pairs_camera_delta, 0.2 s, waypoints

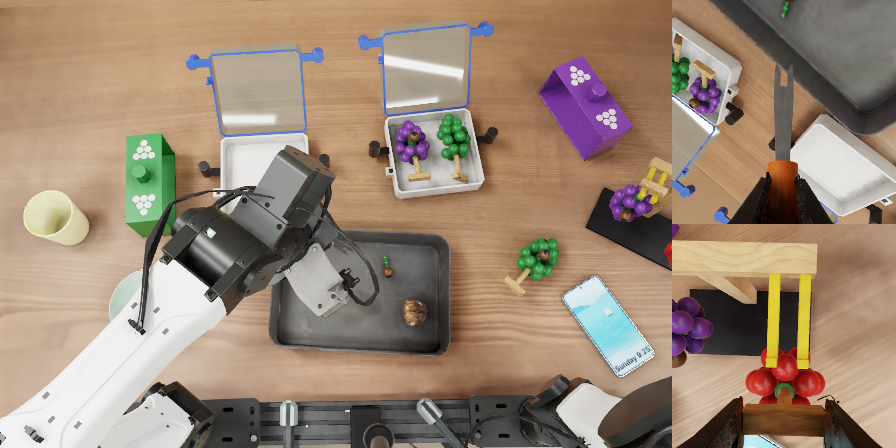R 512 21 758, 19 -7 98, 88 46 -14, 36. L -28 9 724, 29 -7 96, -76 58 27, 15. Camera 902, -1 -30 -95

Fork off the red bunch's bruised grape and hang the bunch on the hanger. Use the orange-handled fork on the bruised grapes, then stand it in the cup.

R: position x=+7 y=-9 z=+8 rotation rx=-1.0 ry=-0.4 rz=+0.7 grip=-1 | L: position x=+0 y=+0 z=+0 grip=-15
